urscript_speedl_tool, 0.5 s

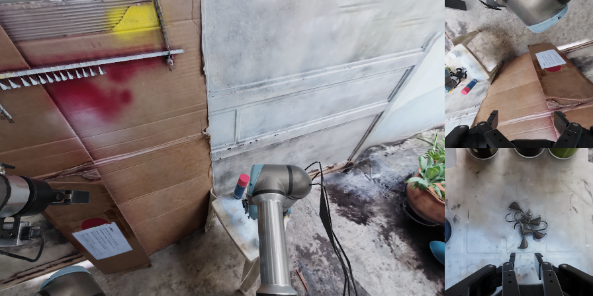R 168 1324 648, -4 100 -6, 52 -3 -85, 33. L -394 506 292, -3 88 48, -100 -2 -4, 88. Camera 1371, 0 73 68, 100 0 0

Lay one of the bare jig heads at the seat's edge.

speedl(in_tool([-0.001, 0.000, -0.001, 0.00, -0.01, -0.02]), a=5) # right
rq_move(157) # right
speedl(in_tool([0.000, 0.000, 0.000, 0.00, 0.00, 0.00]), a=5) # left
rq_move(0) # left
